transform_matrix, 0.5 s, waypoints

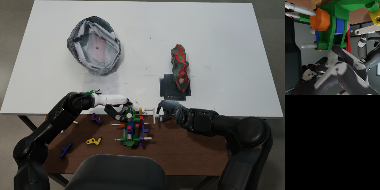R 486 -87 106, -14 81 -57, 99 13 -6, 13, tips -74 93 150, -80 131 159, -83 101 130, -110 121 131, -96 103 84. L 445 28 170, -63 -73 -28, 75 -66 1, 20, tips 65 100 154, 69 143 159, 74 111 130, 101 133 132, 88 112 84. Camera 28 -40 1102, 49 2 -87, 5 -100 1
right matrix: -0.023 0.989 -0.145 0.486 0.570 0.132 0.811 -0.087 0.821 -0.064 -0.567 0.106; gripper: 0.013; thumb: -0.074 0.093 0.150; index: -0.080 0.131 0.159; middle: -0.083 0.101 0.130; ring: -0.110 0.121 0.131; little: -0.096 0.103 0.084
left matrix: 0.191 0.752 -0.631 0.445 0.199 -0.659 -0.725 0.028 -0.961 0.013 -0.275 0.170; gripper: 0.020; thumb: 0.065 0.100 0.154; index: 0.069 0.143 0.159; middle: 0.074 0.111 0.130; ring: 0.101 0.133 0.132; little: 0.088 0.112 0.084

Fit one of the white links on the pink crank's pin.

right matrix: -0.016 0.990 -0.140 0.486 0.567 0.125 0.814 -0.082 0.824 -0.066 -0.563 0.106; gripper: 0.000
left matrix: 0.181 0.751 -0.634 0.445 0.207 -0.660 -0.722 0.028 -0.961 -0.001 -0.275 0.170; gripper: 0.000; thumb: 0.065 0.099 0.154; index: 0.069 0.142 0.159
